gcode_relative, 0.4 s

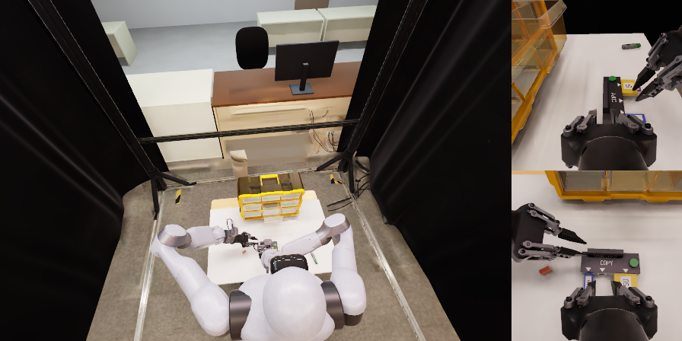R 347 14 62, 42 1 -91, 3 -100 0, 29. L 419 59 59, 3 -77 -64, -100 -4 0, 26. Camera -80 74 1383, 63 -3 -78, -9 -100 -3

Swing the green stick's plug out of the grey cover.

T1 G91 G1 X-9.8 Y-52.2 Z11.9 A0.1 B-0.2 C1.3 S29.0
T2 G91 G1 X-17.6 Y27.5 Z15.9 A2.5 B0.5 C7.6 S31.7
